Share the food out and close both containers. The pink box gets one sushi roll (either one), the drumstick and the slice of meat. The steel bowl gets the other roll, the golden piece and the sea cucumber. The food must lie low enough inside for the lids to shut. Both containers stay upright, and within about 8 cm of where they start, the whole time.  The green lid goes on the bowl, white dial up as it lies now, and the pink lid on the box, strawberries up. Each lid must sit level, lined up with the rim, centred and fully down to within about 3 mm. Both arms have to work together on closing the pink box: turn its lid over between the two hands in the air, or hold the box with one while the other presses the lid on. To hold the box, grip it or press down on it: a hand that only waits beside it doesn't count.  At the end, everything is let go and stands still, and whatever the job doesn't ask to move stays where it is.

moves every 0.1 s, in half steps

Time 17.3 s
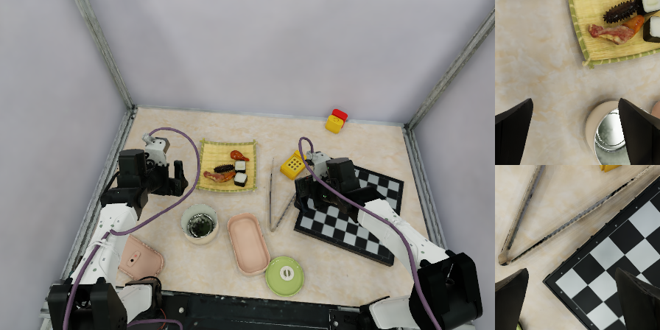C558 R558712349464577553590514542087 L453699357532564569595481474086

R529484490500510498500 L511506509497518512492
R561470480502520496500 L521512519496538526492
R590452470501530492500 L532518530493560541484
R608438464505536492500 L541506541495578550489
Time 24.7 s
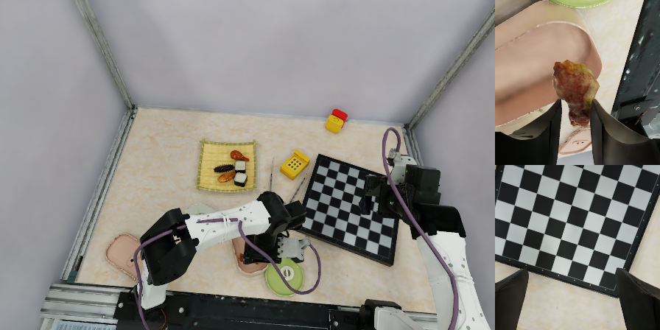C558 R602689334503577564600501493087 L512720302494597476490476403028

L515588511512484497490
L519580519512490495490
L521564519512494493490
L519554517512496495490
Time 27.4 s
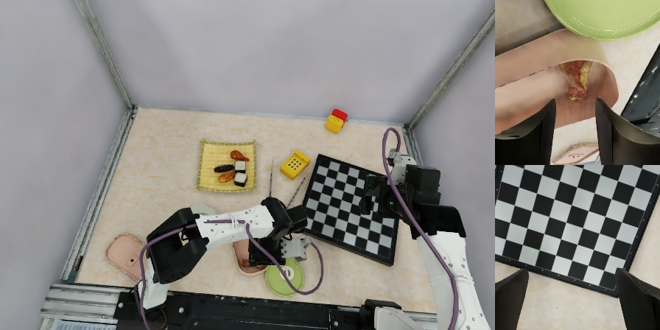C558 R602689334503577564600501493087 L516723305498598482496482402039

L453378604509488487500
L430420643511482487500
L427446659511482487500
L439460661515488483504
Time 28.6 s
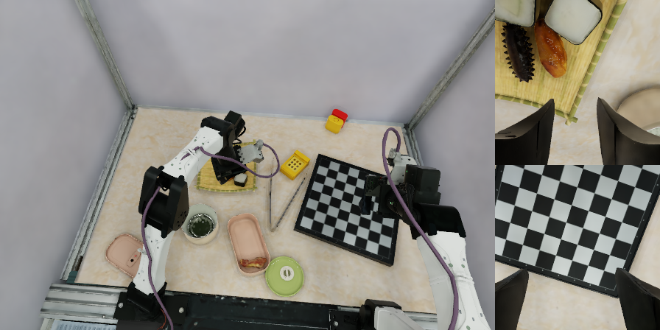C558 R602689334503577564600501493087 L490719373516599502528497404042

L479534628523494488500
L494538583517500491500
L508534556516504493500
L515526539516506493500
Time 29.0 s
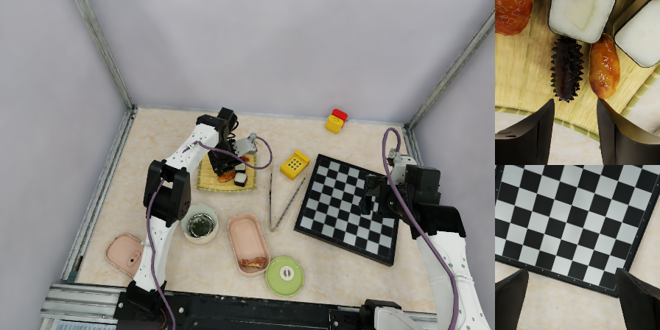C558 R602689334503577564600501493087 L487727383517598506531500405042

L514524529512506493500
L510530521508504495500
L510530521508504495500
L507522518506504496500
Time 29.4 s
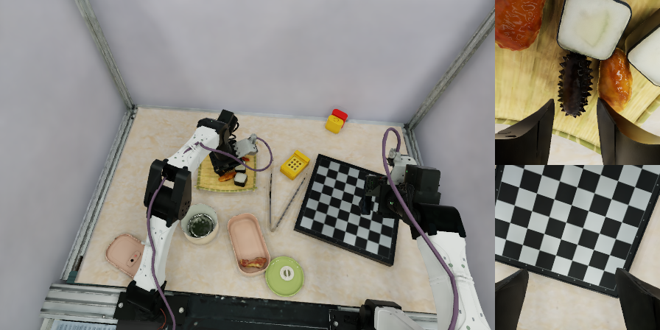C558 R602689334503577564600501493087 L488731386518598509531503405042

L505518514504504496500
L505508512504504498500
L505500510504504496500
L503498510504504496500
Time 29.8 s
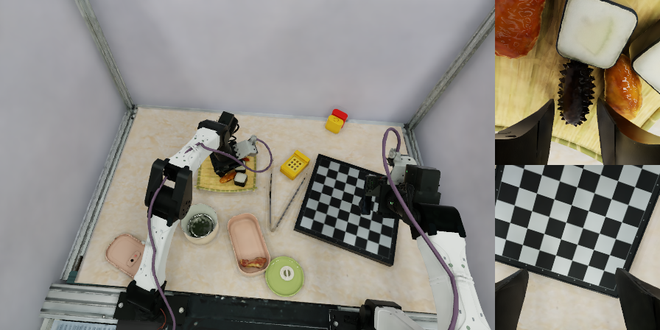C558 R602689334503577564600501493087 L488733386518598509531503405042

L503498508504504498500
L503498508504504498500
L504498506
L502498504
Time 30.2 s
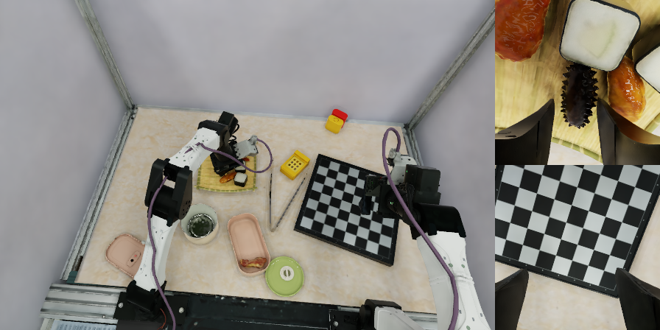C558 R602689334503577564600501493087 L488733387519598511530505405042

hold
hold
hold
hold
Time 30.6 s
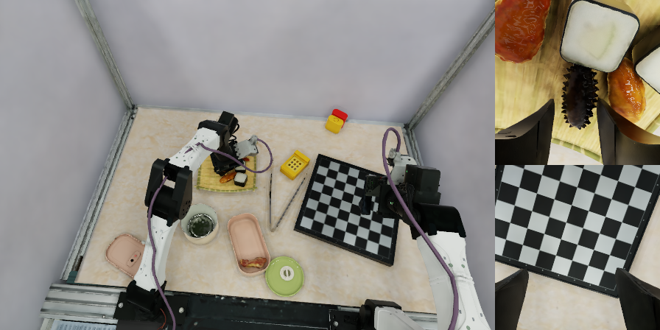C558 R602689334503577564600501493087 L488733387519598511529505404042

L500498498500500498460
L500498498500500498460
L500498498500500500471
L502498498500500500476
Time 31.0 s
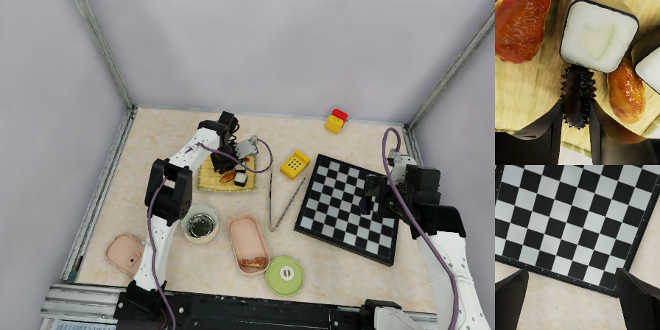C558 R602689334503577564600501493087 L489733387519597511529505404025

L502498498500500500476
L500498498500498500476
L498460498
L498422498
L492382478498502500490
L490350465496506500490
L474368412488514505490
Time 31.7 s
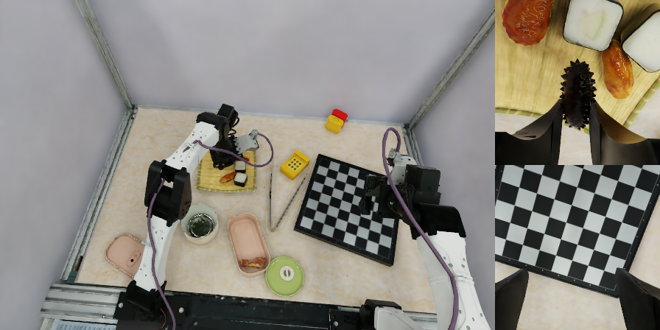C558 R602689334503577564600501493087 L488723386520598509528503404025

L461384366481522509490
L450406333477528512490
L449424321475532514490
L456448323473536512490
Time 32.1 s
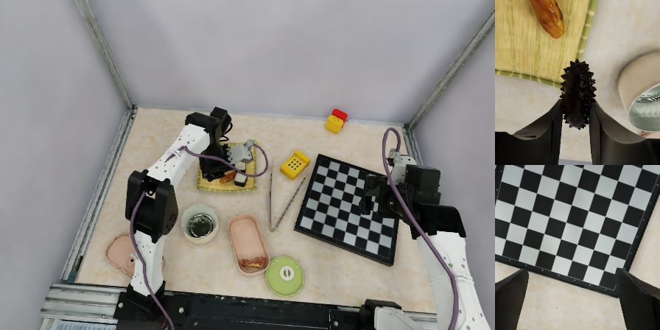C558 R602689334503577564600501493087 L481711363515599496517494402025

L456466325471536512490
L454480331471536512490
L454488335471536510490
L463520370478528508490
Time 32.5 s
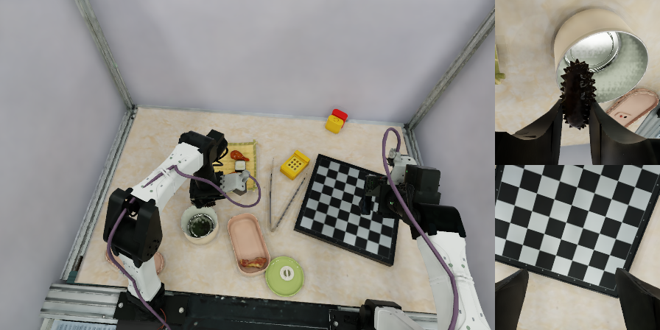C558 R602689334503577564600501493087 L475710339508598481502481402025

L473550406484522505490
L487578451492512503490
L499594484500508500490
L508580505506504498490
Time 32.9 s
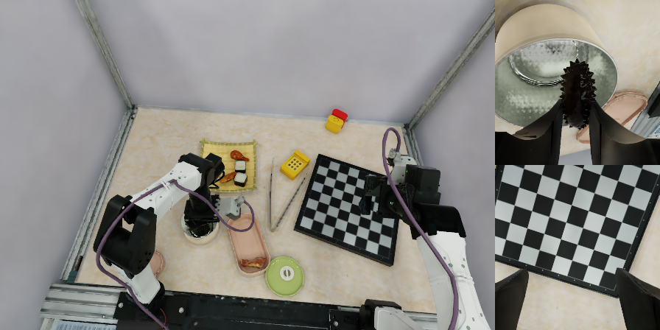C558 R602689334503577564600501493087 L471722327505596474497474404025

L513568509506504498490
L513554509504504498490
L508548501
L506530498
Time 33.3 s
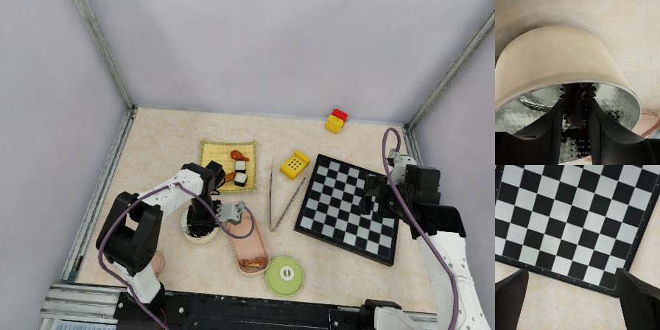C558 R602689334503577564600501493087 L472730328506597476496476403025

L504516498
L506506500
L502504498
L502502494496502504490
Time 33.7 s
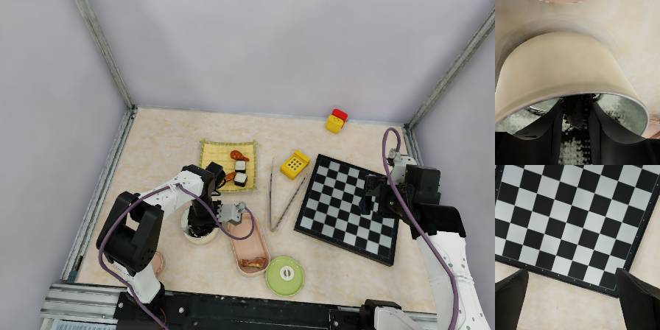C558 R602689334503577564600501493087 L473731329507597478495478403025

L499502492494502504490
L499502492496502504490
L498498494
L496496496
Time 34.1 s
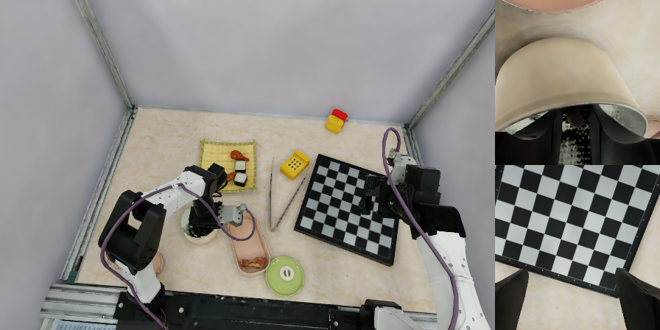C558 R602689334503577564600501493087 L473732328506597476494477403025

L496496498
L496496498
L498496500
L498496502
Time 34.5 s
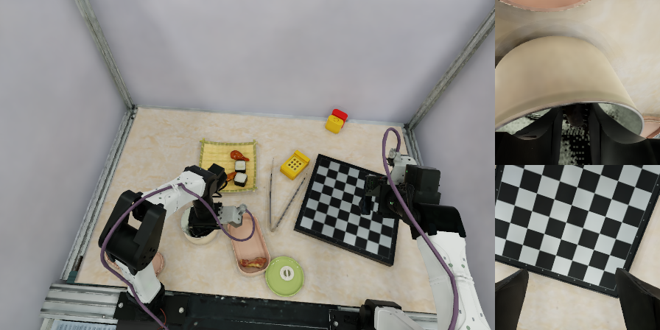C558 R602689334503577564600501493087 L473732327505597475494476403025

L498496504
L500498504
L500498506
L500498506
L500498506
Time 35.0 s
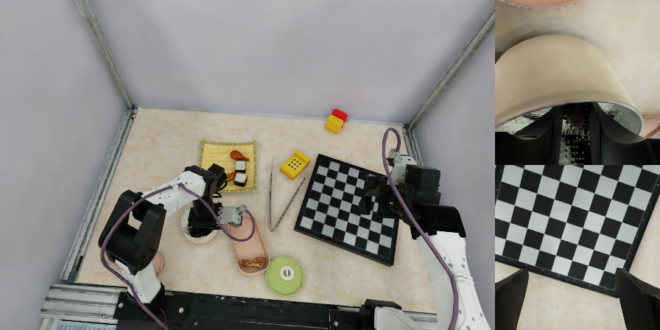C558 R602689334503577564600501493087 L472732327505597475495475403025

L500498506
L502498504
L502498504
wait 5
L500500502500500498514
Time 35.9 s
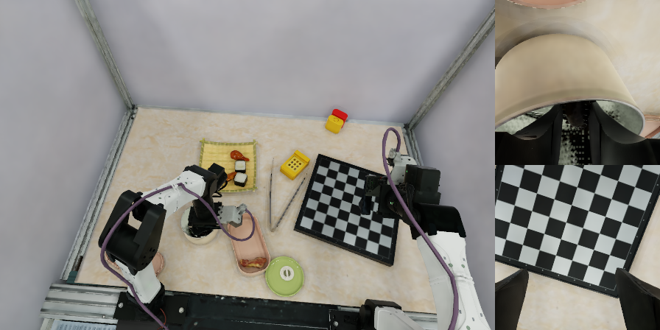C558 R602689334503577564600501493087 L473732328505597476494476403025

L500500500500500498509
L500500502500500498509
hold
hold
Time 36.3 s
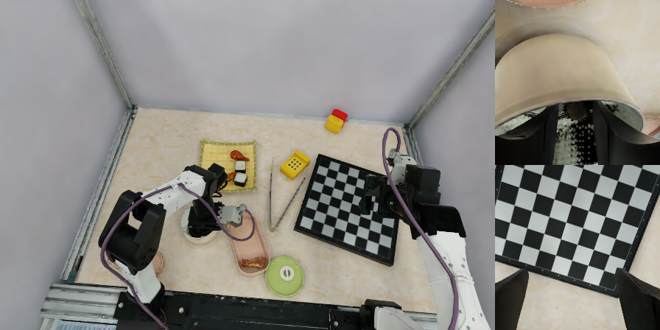C558 R602689334503577564600501493087 L473732328505597476494476403034

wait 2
L502462500
L502426498
L502384498
L497358490
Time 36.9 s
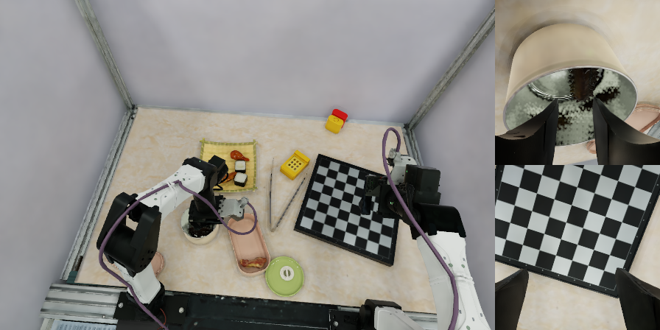C558 R602689334503577564600501493087 L474725330506597478494478403034

L504372504500482504505
L513398519503462508505
L529448546509434511513
L539486573513414515510
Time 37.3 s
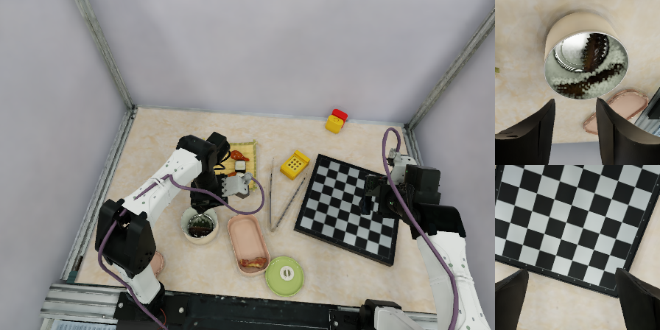C558 R602689334503577564600501493087 L478705337511599487505487401041

L549516593517402517516
L556526606523396516510
L562526618531394510512
L565524624536392503506
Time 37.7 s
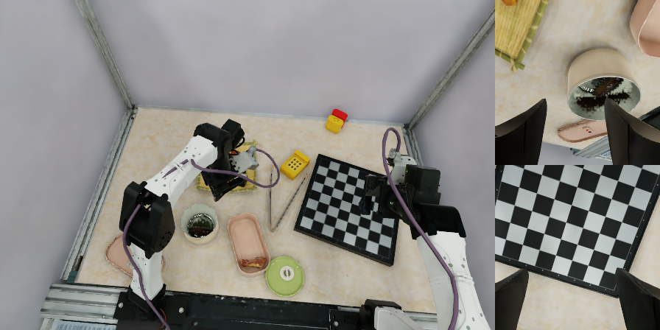C558 R602689334503577564600501493087 L486707353506600500553497415060

L565528626538390493500
L565532626539390485500
L567538628541390481500
L567538632543392477500
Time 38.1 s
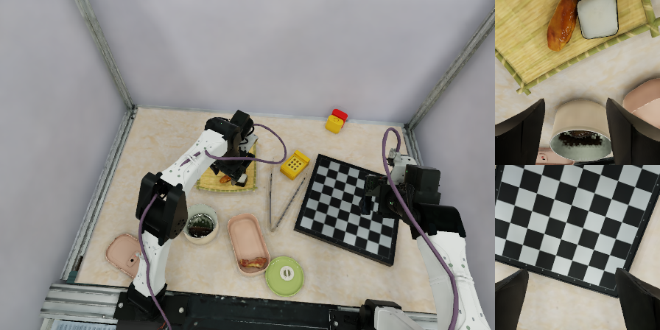C558 R602689334503577564600501493087 L494712369506598518587504450062

L567540632544394477500
L563540626544398475500
L549552605535422482500
L538564588529446486500
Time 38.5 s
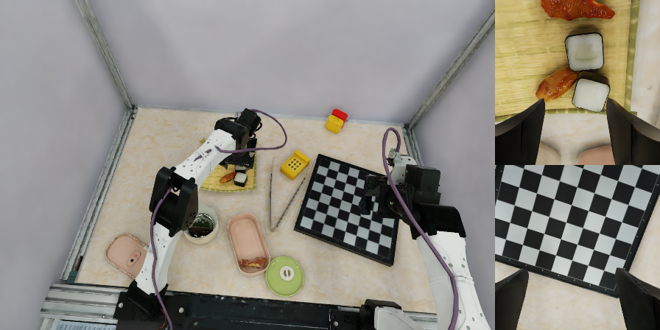C558 R602689334503577564600501493087 L502720383503594533600500490062

L525564566522468492500
L516558553518480495500
L509550541514488497500
L502550532512492499500
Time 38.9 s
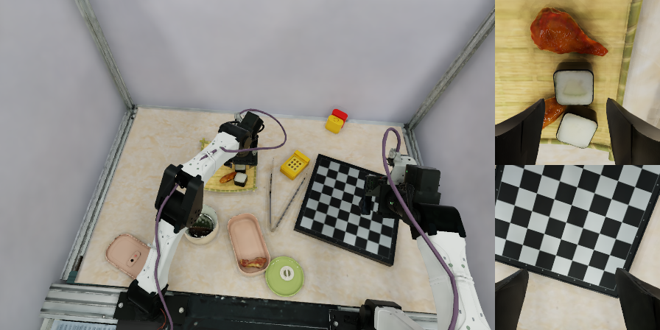C558 R602689334503577564600501493087 L505726388504592538600497498062

L498544524508492501500
L495540516506492504500
L495530514506494504500
L495524514506494504500
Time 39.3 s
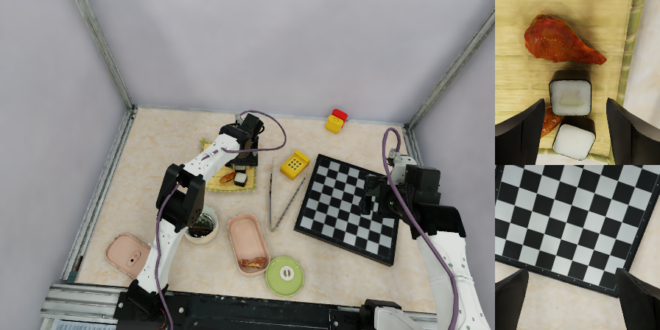C558 R602689334503577564600501493087 L505728389504592539600496498062

L493522513506494504500
L493522511504494504500
L493520509504494504500
L494516506
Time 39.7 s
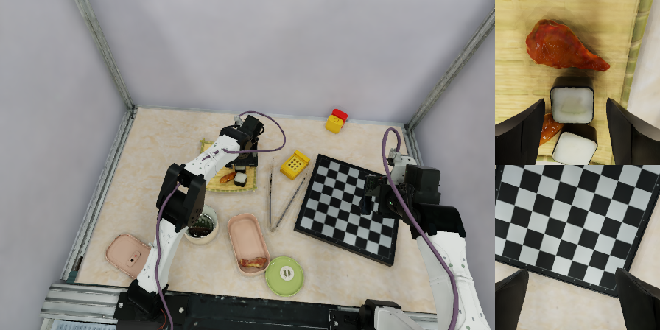C558 R602689334503577564600501493087 L504731390502591540600498500062

L498508504
hold
hold
hold
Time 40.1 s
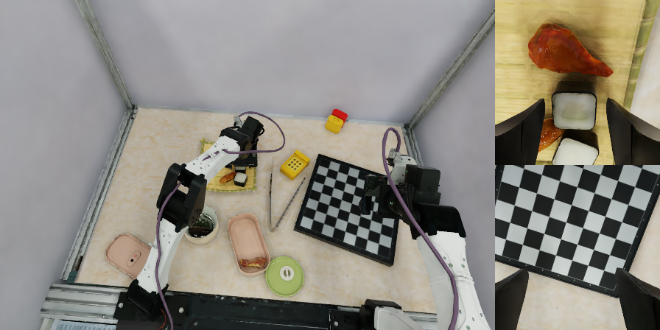C558 R602689334503577564600501493087 L504731391501591542600498501062

hold
hold
L500498498498500500460
L500498498498500500460
L500498498498500500460
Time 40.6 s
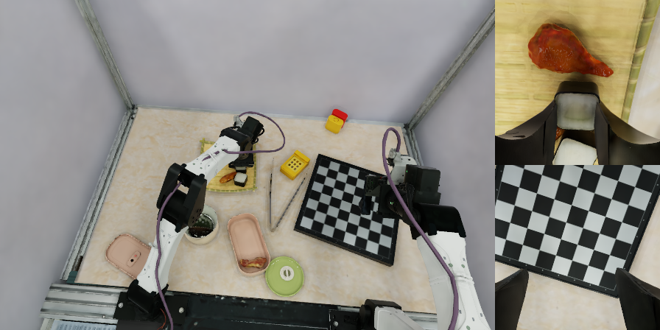C558 R602689334503577564600501493087 L504731391501591542600498501035

L500498498498502500467
L500498500498502500467
L500498498498502500467
L502458498
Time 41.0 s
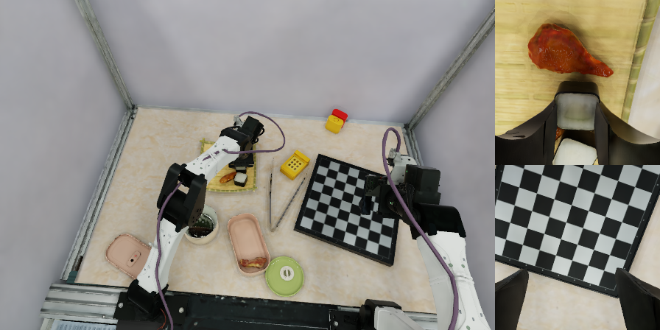C558 R602689334503577564600501493087 L504731391501591541600498501035

L502420496
L491384483
L479364463504502498490
L455390423504504500490
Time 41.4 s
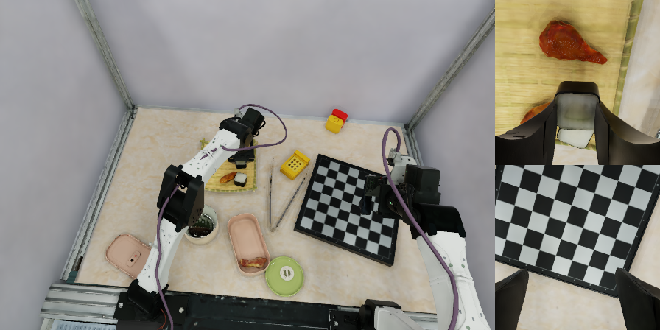C558 R602689334503577564600501493087 L503721389500592540600499501035

L439398398508506499490
L423408375516508497490
L426414381526508494490
L426432383530510492490
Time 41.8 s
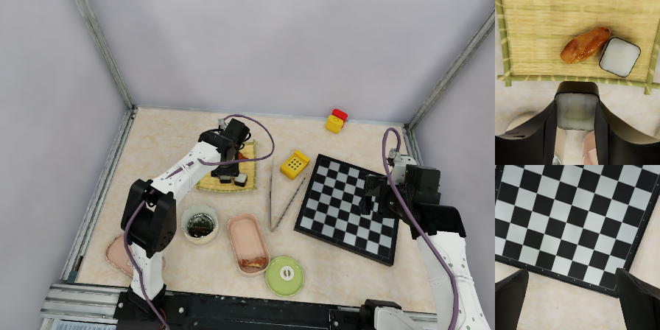C558 R602689334503577564600501493087 L492713370499592538600501501035

L426446385530510494490
L428460385530512494490
L426472383528512496490
L441506406526512496490
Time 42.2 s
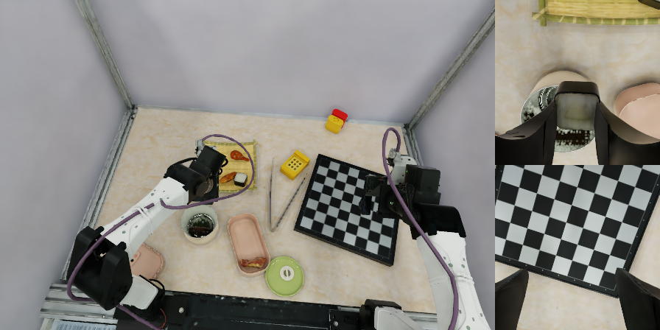C558 R602689334503577564600501493087 L477707346503588547600498497035

L455538429522510498490
L478576469518508499490
L496598496512506501490
L507588518514506499490
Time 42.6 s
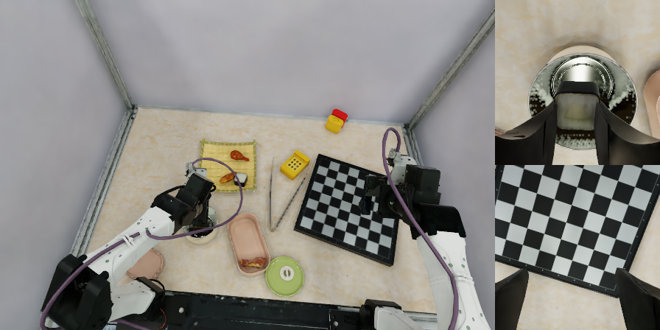C558 R602689334503577564600501493087 L471719336503588548600500495035

L514568529516504497490
L514548531518504495490
L512536529518504495490
L510522521514504497490
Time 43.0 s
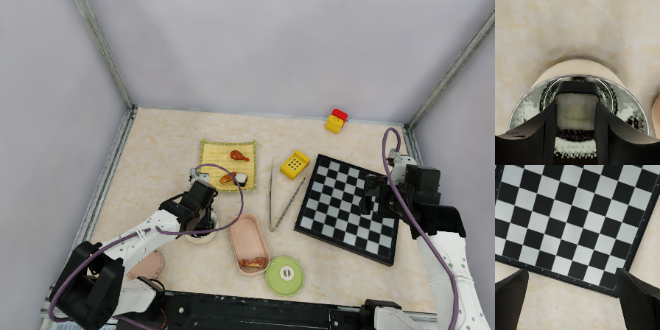C558 R602689334503577564600501493087 L472727338504586550600498495035

L505514514510504499490
L503504512510504499490
L503500510510504499490
L500500506508504499490
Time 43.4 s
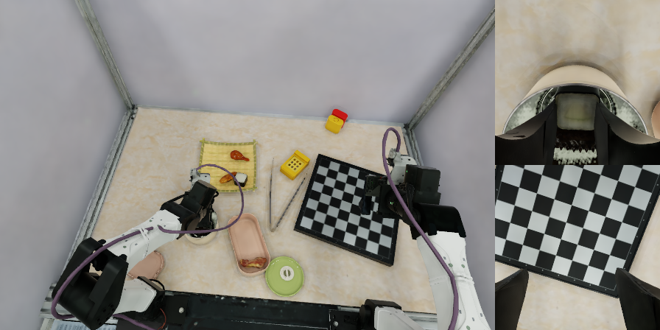C558 R602689334503577564600501493087 L473729340505585552600498495034

L498502502506504502490
L498500502506504502490
L500496504
L502494504
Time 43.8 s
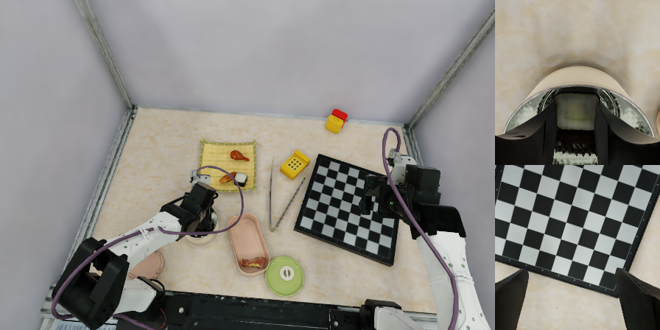C558 R602689334503577564600501493087 L472730340504585553600499493034

L502492504
L502494502
hold
hold
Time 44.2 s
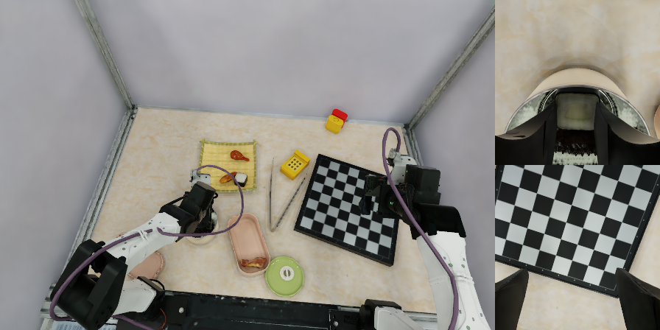C558 R602689334503577564600501493087 L473729340505584555600499493034

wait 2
L500500498498498500514
L500500498498498500512
L500500498498498500512
hold
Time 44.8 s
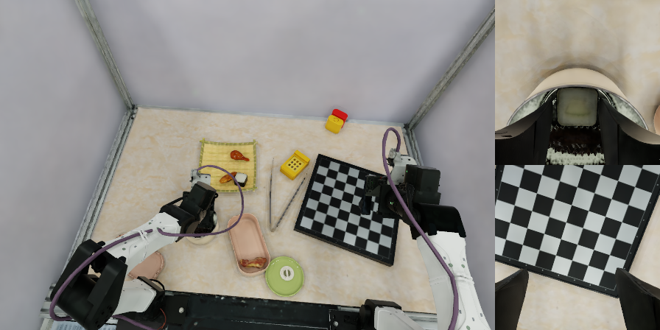C558 R602689334503577564600501493087 L473729340505584555600499493046

hold
hold
L500464498
L500428498
L502384504
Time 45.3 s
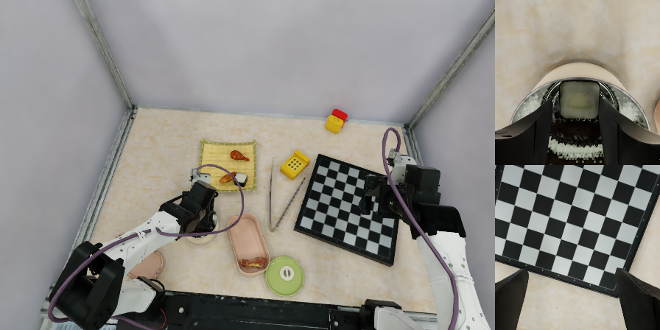C558 R602689334503577564600501493087 L472725340504584553600500493046

L505354510
L510382521492520505500
L512422531481538517500
L521478549468564528505
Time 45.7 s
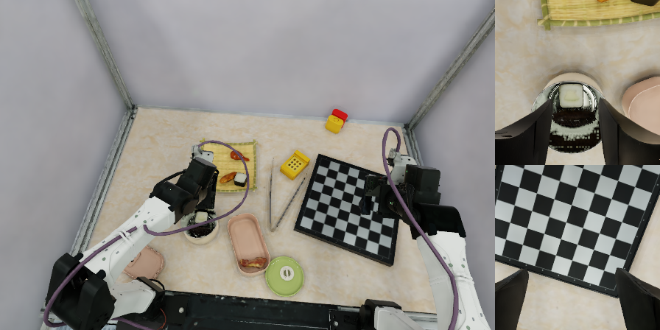C558 R602689334503577564600501493087 L476704347509583555599500485046

L530514562458580535505
L535534572458594533505
L541538577462600529500
L544544581467606518500
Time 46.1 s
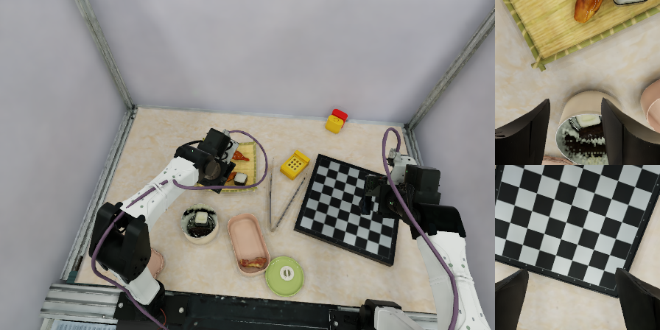C558 R602689334503577564600501493087 L483709361511593535585510448051

L546552583469610510500
L541562577468608506500
L537568568468604502500
L529576540476576500500
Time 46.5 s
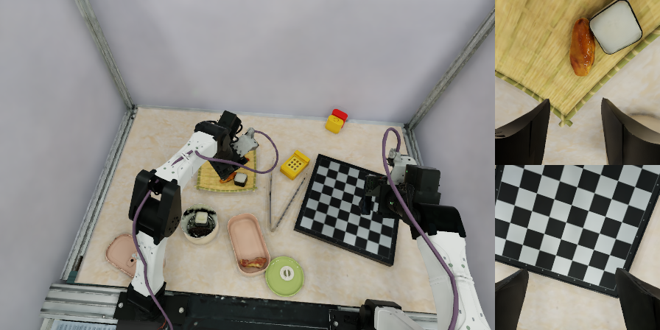C558 R602689334503577564600501493087 L490719376517597517552506415051

L521580515482552495500
L511570491486528495500
L510560493491516493500
L510558495491510493500
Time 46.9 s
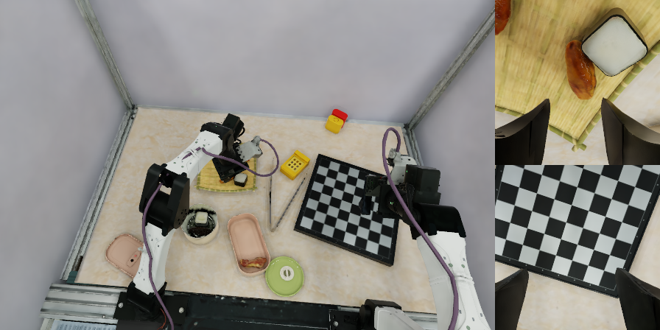C558 R602689334503577564600501493087 L491726377518598510539503408051

L510562497491508493500
L510548497493506492500
L510538495493506492500
L508526493493504492500
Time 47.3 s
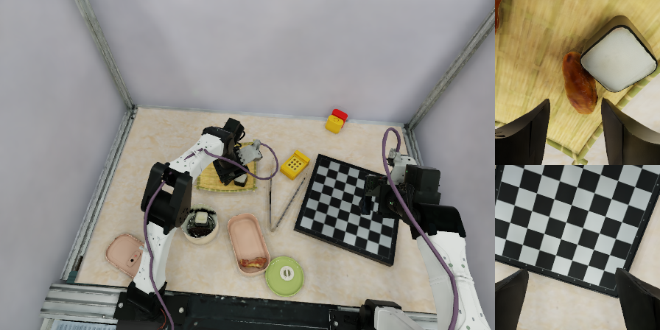C558 R602689334503577564600501493087 L492731378518598510538502408051

L508520495493504492500
L506520494493504492500
L505520492491504493500
L505518492494504494500
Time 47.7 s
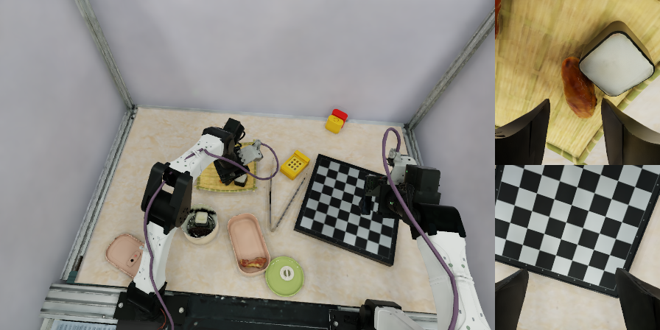C558 R602689334503577564600501493087 L493732378520598509537501407051

L501516492494502496500
L498510494
L498502498
L498502498
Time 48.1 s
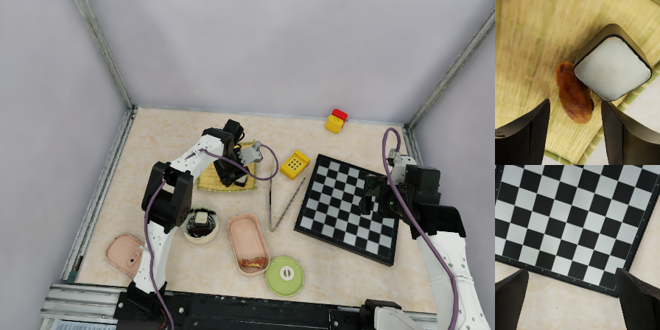C558 R602689334503577564600501493087 L493733377522597507537499407051

L498502498
L498502498
L498502498
hold
L498502498
L498502498
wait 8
L498502498500500502460
L498502498500500502460
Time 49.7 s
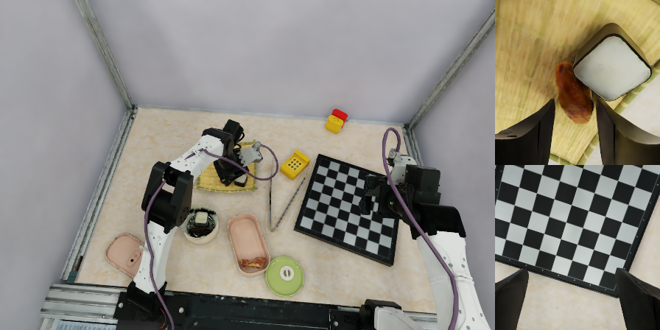C558 R602689334503577564600501493087 L493733377522597507537498407041

L498500500500500502460
L498500502500500502474
L498498502500500502474
L498498502500500502474
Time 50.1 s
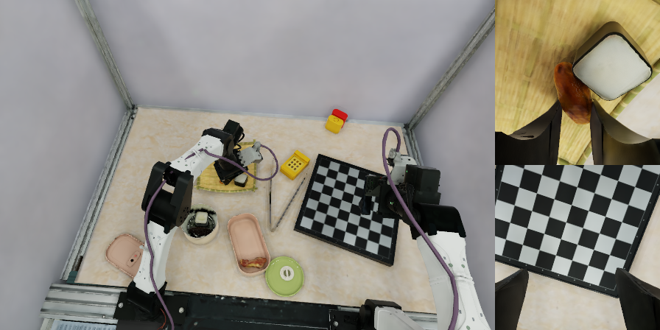C558 R602689334503577564600501493087 L493733377522597506537498407027

L498462502
L498424502
L491386487500502500490
L488354475504504498490
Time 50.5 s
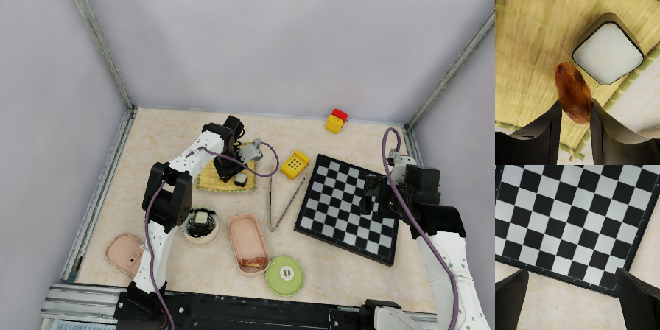C558 R602689334503577564600501493087 L492728376519598504537497407027

L469362428504512496490
L454362391506518494490
L443374366507522491490
L440394356509524489490
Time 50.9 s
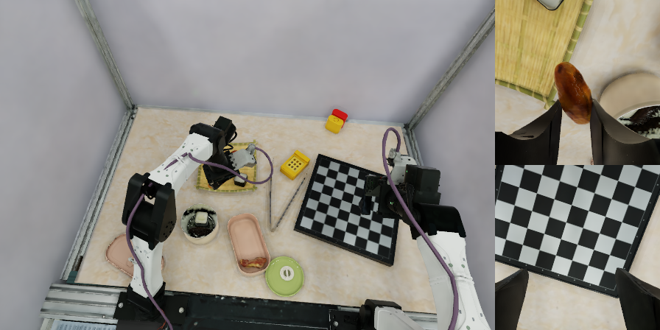C558 R602689334503577564600501493087 L484714360518598501531495405027

L444430360507526487490
L446456357505526488490
L455490379503524488490
L465514400505522486490
